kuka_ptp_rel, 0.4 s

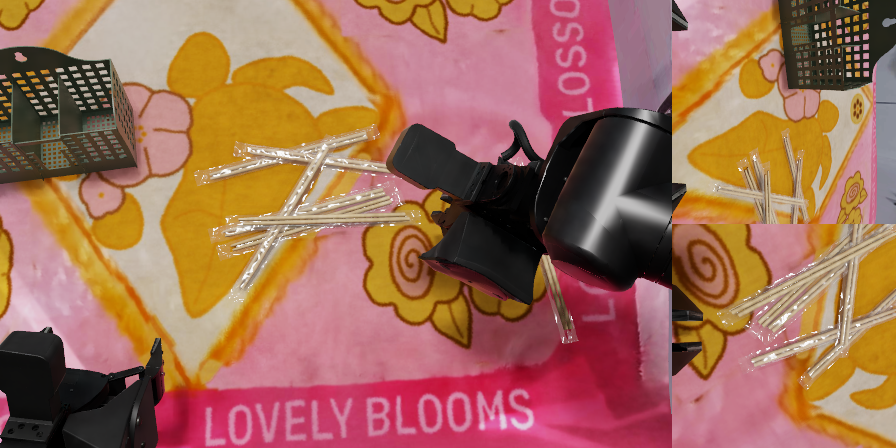R joints -84 -46 97 -105 -75 58 -1, 488 -137 62, 31 24 -92, 87 -47 16, 15. L joints 25 11 14 -160 32 83 8, 354 229 93, 78 -13 -61, -13 -99 3, 105. Camera 206 -1 952, 29 -1 -96, -3 -100 0

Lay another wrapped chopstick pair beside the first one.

R: PTP_REL {A1 -0.01, A2 0.77, A3 3.47, A4 -0.92, A5 18.70, A6 -10.63, A7 15.95}
R: GRIP(14.2)
